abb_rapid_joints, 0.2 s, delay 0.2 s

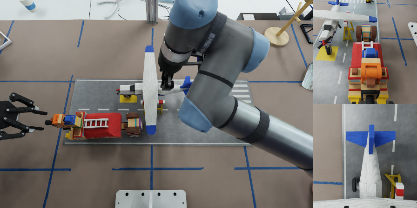R joints 39 -43 95 -95 113 154, 510 -49 190, 10 13 -99, -100 -1 -10, 61. L joints -48 -85 -104 -165 -136 3, 357 352 186, 1 -65 -76, -100 -2 1, 49. Camera 226 -18 691, 35 -1 -94, -1 -100 1
T_ROB_R: MoveAbsJ [38.7,-42.7,94.7,-94.7,113.2,153.8], vmax, fine, tool0;
T_ROB_R: g_MoveTo 60.9;
T_ROB_L: MoveAbsJ [-47.7,-85.5,-104.1,-165.3,-136.0,3.0], vmax, fine, tool0;
T_ROB_L: g_MoveTo 49.1;

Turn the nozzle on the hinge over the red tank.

T_ROB_R: g_MoveTo 61.5;
T_ROB_L: MoveAbsJ [-43.3,-88.5,-102.0,-164.7,-131.4,2.4], vmax, fine, tool0;
T_ROB_L: g_MoveTo 48.6;
